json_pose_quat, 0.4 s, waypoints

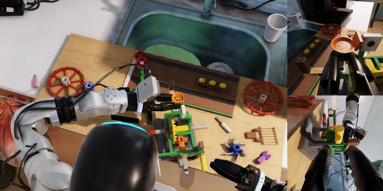R 151 -191 104, 30 96 0, -2 1 100, 28. L 289 -70 137, 27 -94 -22, -96 -28 0, 13. Camera -90 -50 860, 47 8 -88, 16 -99 0
{"right": {"position": [0.151, -0.191, 0.104], "rotation": [0.113, 0.099, 0.701, 0.698], "gripper": 0.028}, "left": {"position": [0.289, -0.070, 0.137], "rotation": [0.376, 0.624, -0.470, 0.499], "gripper": 0.013}}

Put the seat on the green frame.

{"right": {"rotation": [0.107, 0.100, 0.700, 0.699]}, "left": {"position": [0.288, -0.067, 0.134], "rotation": [0.375, 0.632, -0.471, 0.488], "gripper": 0.000}}
